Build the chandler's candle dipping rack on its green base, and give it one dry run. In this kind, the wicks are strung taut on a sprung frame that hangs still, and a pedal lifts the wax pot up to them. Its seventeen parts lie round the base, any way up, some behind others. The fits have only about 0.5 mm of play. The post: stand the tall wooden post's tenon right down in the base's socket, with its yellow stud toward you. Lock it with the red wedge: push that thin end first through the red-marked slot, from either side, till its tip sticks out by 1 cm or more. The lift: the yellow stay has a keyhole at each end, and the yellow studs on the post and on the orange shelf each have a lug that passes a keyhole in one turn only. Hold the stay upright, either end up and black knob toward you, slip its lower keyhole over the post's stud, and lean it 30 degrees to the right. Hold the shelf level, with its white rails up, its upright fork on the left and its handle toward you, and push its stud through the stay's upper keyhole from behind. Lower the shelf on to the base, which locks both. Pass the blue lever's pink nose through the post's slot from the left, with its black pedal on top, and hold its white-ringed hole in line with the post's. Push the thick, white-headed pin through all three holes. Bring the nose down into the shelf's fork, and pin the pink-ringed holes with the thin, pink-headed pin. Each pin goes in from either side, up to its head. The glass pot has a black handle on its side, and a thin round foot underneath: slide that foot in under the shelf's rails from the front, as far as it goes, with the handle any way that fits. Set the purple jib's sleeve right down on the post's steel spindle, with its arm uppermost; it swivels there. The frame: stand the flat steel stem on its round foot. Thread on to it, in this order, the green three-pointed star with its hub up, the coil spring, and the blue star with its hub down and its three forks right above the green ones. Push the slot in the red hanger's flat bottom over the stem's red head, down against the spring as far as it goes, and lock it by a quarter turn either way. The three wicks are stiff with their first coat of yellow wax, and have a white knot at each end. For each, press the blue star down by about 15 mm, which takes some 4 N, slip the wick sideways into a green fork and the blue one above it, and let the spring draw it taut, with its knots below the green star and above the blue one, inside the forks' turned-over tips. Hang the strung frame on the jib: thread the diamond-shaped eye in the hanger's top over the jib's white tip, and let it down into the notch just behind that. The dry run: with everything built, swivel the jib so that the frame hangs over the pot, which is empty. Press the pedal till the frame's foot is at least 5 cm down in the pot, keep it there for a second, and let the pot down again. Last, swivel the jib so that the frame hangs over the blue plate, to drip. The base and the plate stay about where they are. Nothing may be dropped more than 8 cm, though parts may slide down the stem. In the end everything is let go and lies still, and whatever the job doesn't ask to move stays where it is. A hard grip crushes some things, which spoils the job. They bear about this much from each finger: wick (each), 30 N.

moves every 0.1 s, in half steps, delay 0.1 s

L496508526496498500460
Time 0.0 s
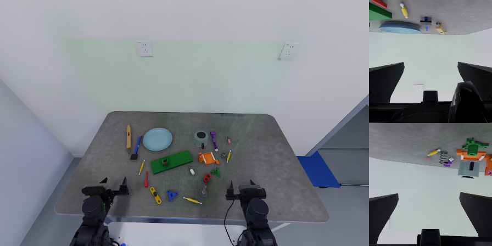C545 R569683333507529596401512504088 L418681333498526597400501498088

L491516552490496498460
L489508569494496498473
L491494574501496498492
L492488578503496499500
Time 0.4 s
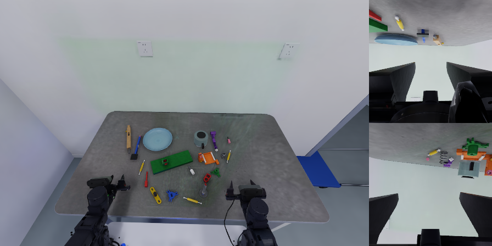C545 R569683333507529596401512504088 L417687341496537593400501496049

L490494577499494497500
L489500575496494499500
L488506572494494500500
L486512572492492499500
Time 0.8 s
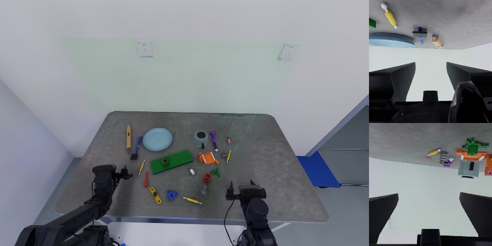C545 R569683333507529596401512504088 L416689355495541591400502493049

L486514570492492499500
L485518569490492498500
L485518569490492498500
L485522567487492499500
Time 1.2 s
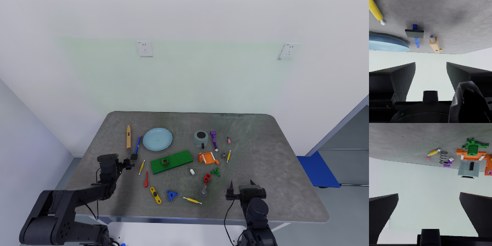C545 R569683333507529596401512504088 L414691368492547588401502490049

L486526565485494499500
L484528565485494499500
L485528563485492499500
L487530563484492498500
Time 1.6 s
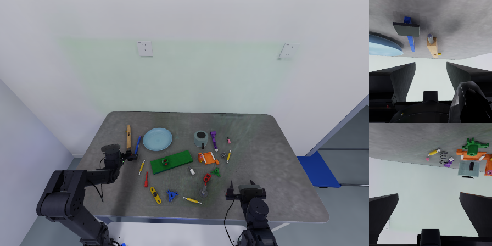C545 R569683333507529596401512504088 L411694382489553584401502486049

L487530563483492500500
L487532563483494500500
L485534563483492500500
L485534563483492500500
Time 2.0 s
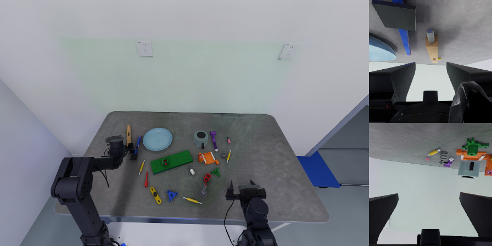C545 R569683333507529596401512504088 L410697395487560579401501483049

L485534561483492500500
L486534554485492499500
L486532544485494499500
L487530536487494499500
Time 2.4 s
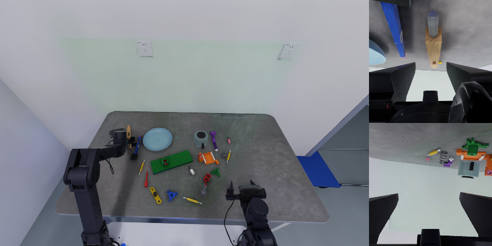C545 R569683333507529596401512504088 L408700406485565574402500480049

L492522521491496501500
L494522515491496501500
L494522517491496501500
L493522519494496500500
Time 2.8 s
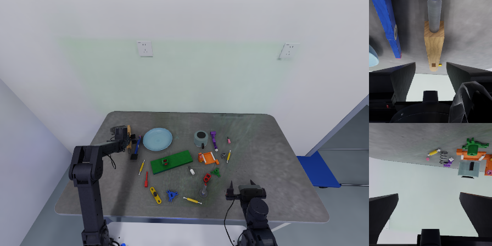C545 R569683333507529596401512504088 L407702412484569571402500478049

L494522515494496500500
L495520513493496502500
L493518512493496502500
L493520512493498502500
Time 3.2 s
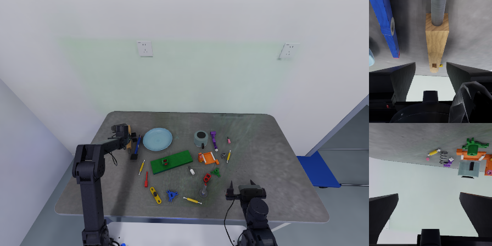C545 R569683333507529596401512504088 L406703416483570569403500477049

L494522511494498500500
L496520505
L496518499
L498516499
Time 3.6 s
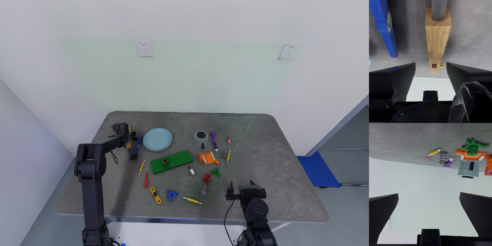C545 R569683333507529596401512504088 L406704417483572568403499477049

L498516499
L498516499
L498512499
L498506499
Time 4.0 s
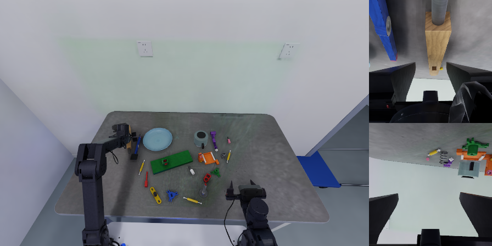C545 R569683333507529596401512504088 L406705417483572567403499476049

hold
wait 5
L494506511
L489512517
L489516517500498500500
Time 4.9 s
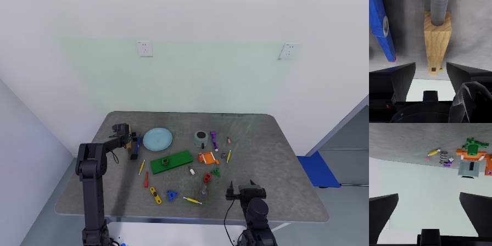C545 R569683333507529596401512504088 L405706418482572567403499476049

L492514514
L495510513
L496506509
L497508507
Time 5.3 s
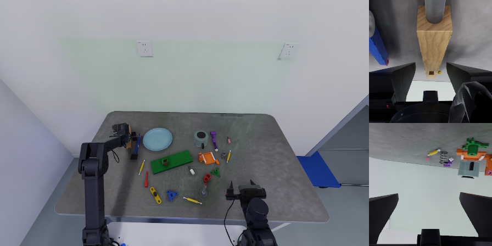C545 R569683333507529596401512504088 L403709421482572567403499475049

L499510508
L499514508
L500508506500502500460
L501504503500502500460
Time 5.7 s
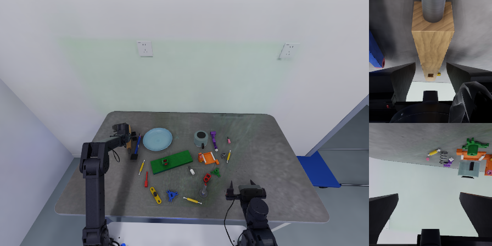C545 R569683333507529596401512504088 L403711423481572567403499474042

L504500501502502501464
L504500501502502501477
L504500501500502500477
L502500501500502500477
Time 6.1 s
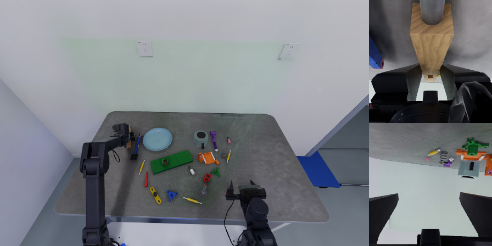C545 R569683333507529596401512504088 L402711423481572567403499474024

hold
hold
hold
hold
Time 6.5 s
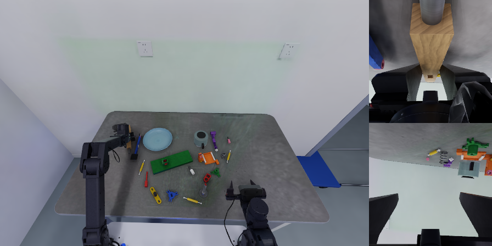C545 R569683333507529596401512504088 L403711423482572567403499475024

R490512520489496500460 L502470501
R483522539478494500460 L500440500
R483506539487494501464 L500436500
R483488549490494503483 L507424498501496496490
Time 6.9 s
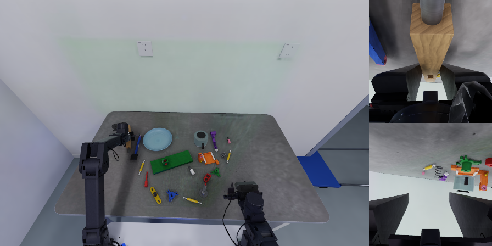C545 R567689336505541591401513500052 L403707422482573566403499475024

R478500558481492504493 L513428488497490492490
R473510567475490503500 L528436472490482481490
R473512567477490504500 L542442467487474473490
R473516567475490503500 L550456459484472468490
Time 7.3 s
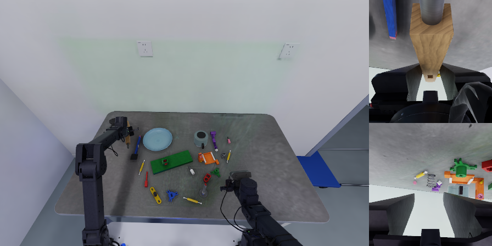C545 R563692343501553585401511494040 L404697421483575564404503471024

R473518565473490503500 L549464455482470468490
R472522562470490501500 L547464454483468466490
R471526560467490502500 L549462456483468466490
R472528558467490502500 L549462455483468466490
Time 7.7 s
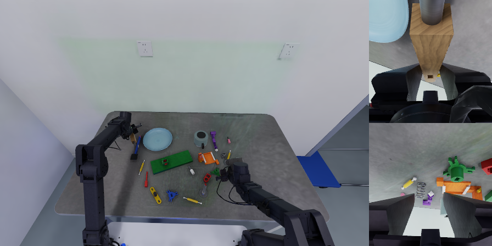C545 R559697355495568573401508486040 L415690415489584553412517455024

R472530556467490502500 L552464453481470465490
R472532556467490502500 L552466453481470465490
R472532556465490502500 L549468455482470468490
R482520532478492500500 L550470453482470468490
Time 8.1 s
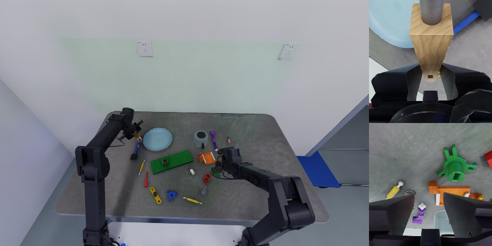C545 R553703368490583555402503479040 L425683407500591541429529436024

R493510508489496500500 L552468453482470468490
L549466455482470468490
R498500506 L549468455480468467490
R498498506 L550470453480468467490
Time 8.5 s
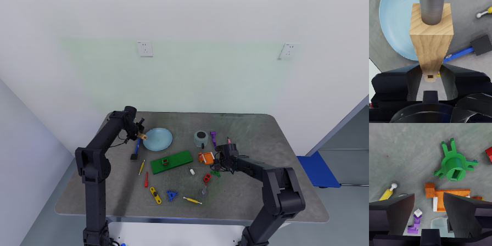C545 R552705369489587548403501477040 L434679401512594533448534422024

R498498506 L552472453480470467490
R499498504 L552472453480470467490
L552476453480470467490
L551478451480470467490
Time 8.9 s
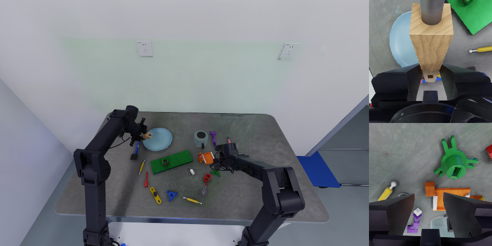C545 R552705370489587548403501477040 L444675394526593526470533411024

L552476453480470467490
L552474458483470466490
L552476458483470466490
L554478459483470466490
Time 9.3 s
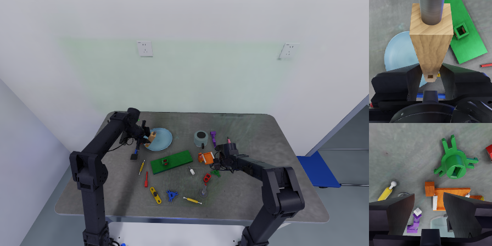C545 R552705370489587548403501476040 L453672387541589522493527404024

L554478460483470466490
L554478460481470465490
L550478463482472468490
L535482475487480478490
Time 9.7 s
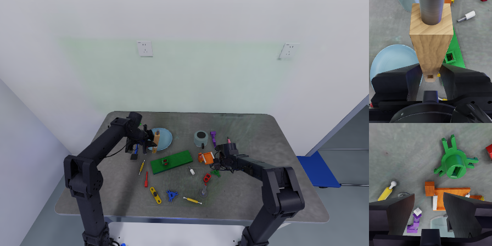C545 R552705370489587548403501476040 L461670381552582521512518402024

L529486479491484479490
L527490478490484481490
L528488476490484481490
L527486480492486482490
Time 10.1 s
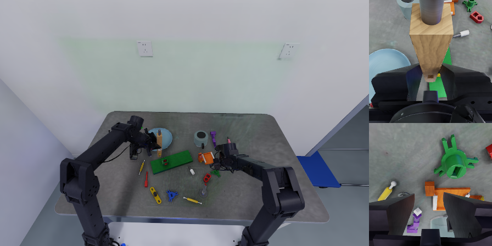C545 R552705370489587548403501476040 L467670377561576523526508404024

L516492485494490487490
L511500489495494490490
L510504491497496492490
L511502489497496492490
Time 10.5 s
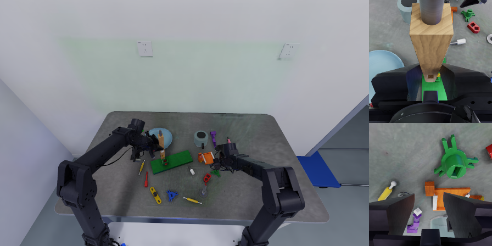C545 R552705370489587548403501476040 L470670375564573524532503405024

L511500489497496492490
L508498490496496494490
L505496493
L505492493
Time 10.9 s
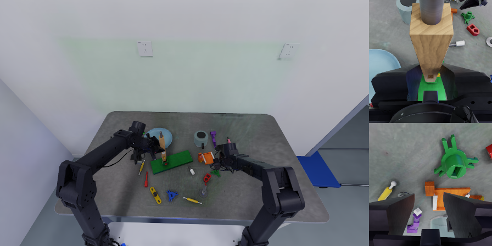C545 R552705370489587548403501476040 L471673374566571524535500406024

L502490494
L502492494
L500492494
L500492494
L500494494
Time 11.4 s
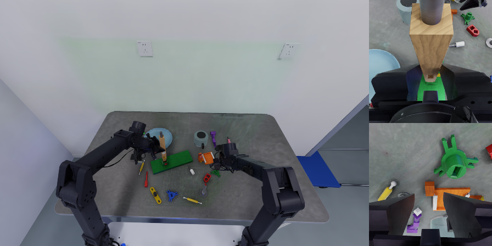C545 R552705370489587548403501476040 L471673374566571525535500406024

L501496496
hold
hold
hold
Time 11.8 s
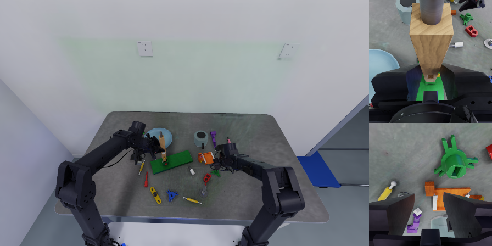C545 R552705370489587548403501476040 L471672373566571524535499406024

hold
L501502498503500499490
L500508496
L501510498
L500510500
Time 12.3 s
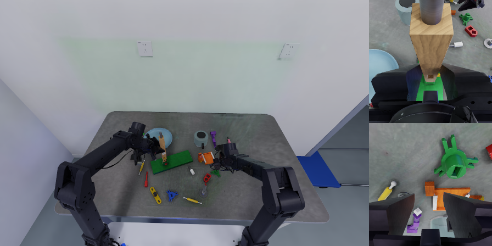C545 R552705370489587548403501476040 L471672373566571524535500406024

L501510503
L499510502
L499508502
L499508502
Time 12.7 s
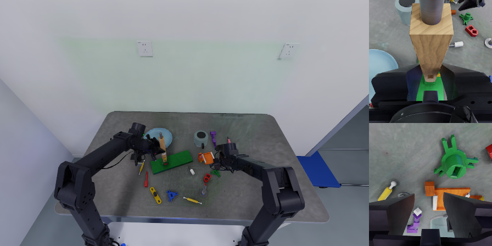C545 R552705370489587548403501476040 L472673373567570525535500406024

L499506502
L499506502
L497508501
L497506501
L498506499
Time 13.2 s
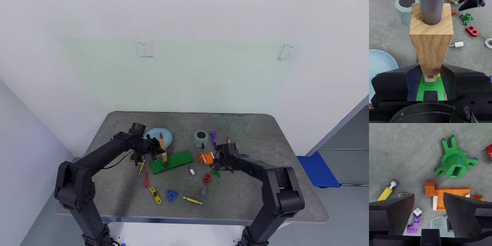C545 R552705370489587548403501476040 L472673373567570525535500406024

hold
hold
L498508499
L500514500
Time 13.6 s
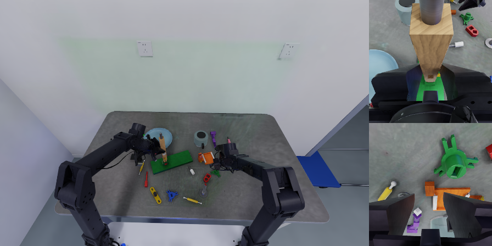C545 R552705370489587548403501476040 L472674373567570525535500406024

L500518500
L500520500
L500518500
L500518500
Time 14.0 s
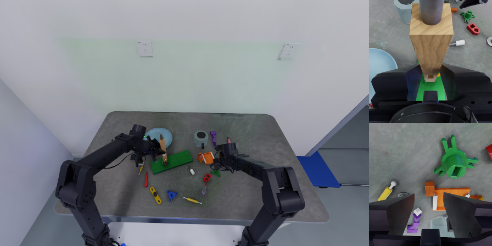C545 R552705370489587548403501476040 L472677373567570525535500406024

L500516500
L500516500
L500516500
L500512500
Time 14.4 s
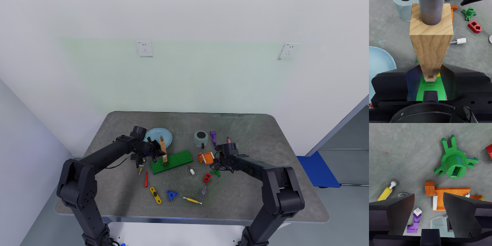C545 R552705370489587548403501476040 L472679373567570525535500406024

L500506500
L500506500
L501506498
L501506498
L501506498
L500506500
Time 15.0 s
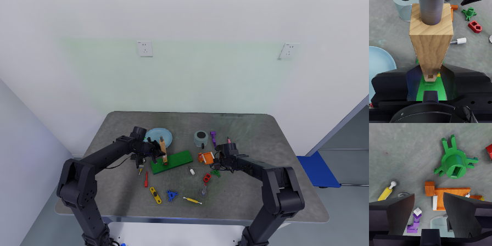C545 R552705370489587548403501476040 L472680373567570525535500406024

L500506500
L500502500500500500514
L500496500500500500512
L500496500500500500510
L498494499
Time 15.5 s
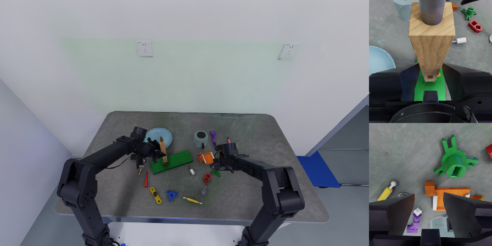C545 R552705370489587548403501476040 L472680373567570525535500406034

L496490500
L492488499
L472468489503502503500
L454450480505506504500
L458466476510516512500
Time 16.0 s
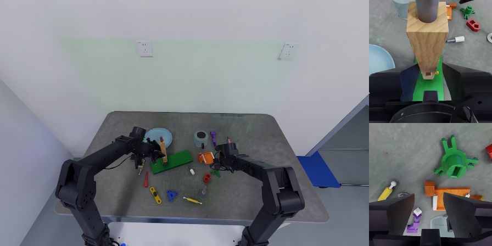C545 R552705370489587548403501476040 L469678371566571524534500406034

L474496473515524523500
L486516469517530530500
L485516473518532530500
L482516474519532529500
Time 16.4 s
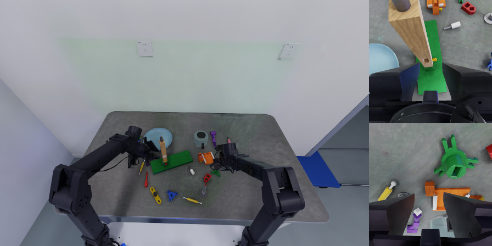C545 R552705370489587548403501476040 L465677367560577521520511403034

L480518473518532530500
L482516474520530531495
L481514476520530531495
L481514476521530529500
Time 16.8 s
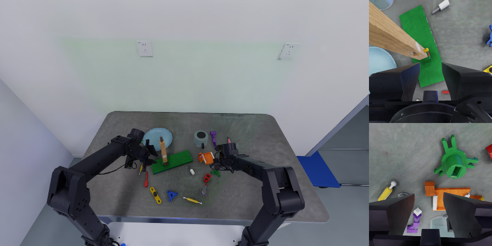C545 R552705370489587548403501476040 L463682362549585519499523403032

L479516477520532531500
L481516478520532531500
L480514480520532531500
L480512480521530529500
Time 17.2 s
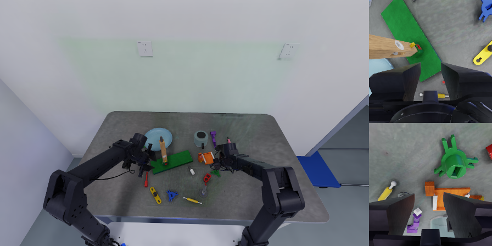C545 R552705370489587548403501476040 L461686356537591520475530408030

L480512484523530530500
L480512484523530530500
L482512485522532532500
L480512484522530532500
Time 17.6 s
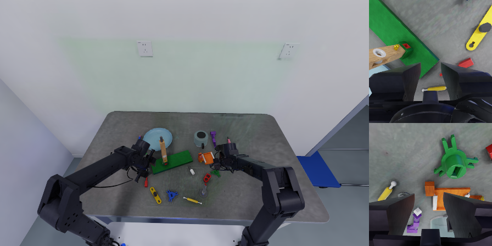C545 R552705370489587548403501476040 L459690351525594524453533418030

L480512484523530530500
L480512486521530529500
L481510488521530529500
L483510487523530530500
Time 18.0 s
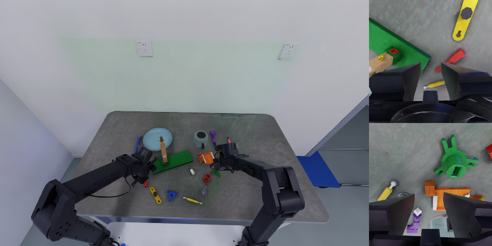C545 R552705370489587548403501476040 L456694346513594530432531433030

L482510487523530530500
L483508487523530530500
L483508489523530530500
L483508489523530530500
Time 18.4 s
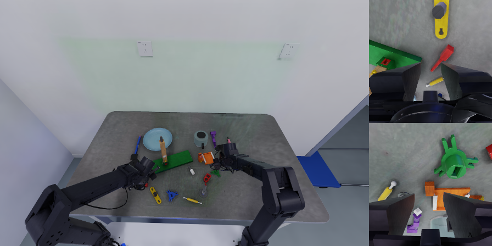C545 R552705370489587548403501476040 L454698341504593538418525448030

L483508489523530530500
L490498498518518520500
L491498501517516517500
L490498498515516516500
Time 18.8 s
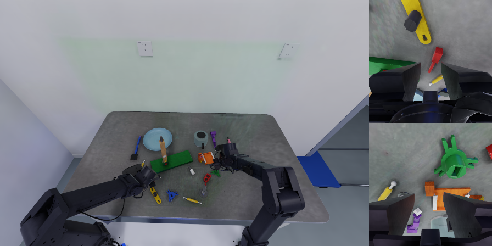C545 R552705370489587548403501476040 L452702337496588548407514467030

L489502494514518518500
L493494502512512513500
L495494502511510511500
L495496502511510511500
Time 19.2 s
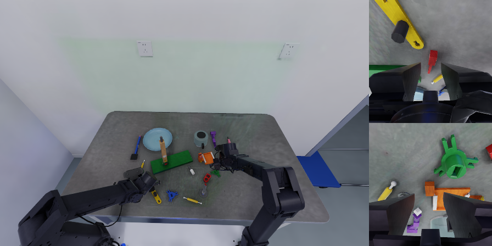C545 R552705370489587548403501476040 L450704335493585553403506477030

L493498497512512513500
L494498498514514514500
L495496502511510511500
L498492506509504505500
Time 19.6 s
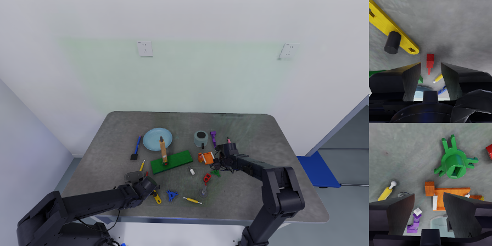C545 R552705370489587548403501476040 L449706333491582557401500485030

L499488508506500502500
L498490506
L497490507
L497490507
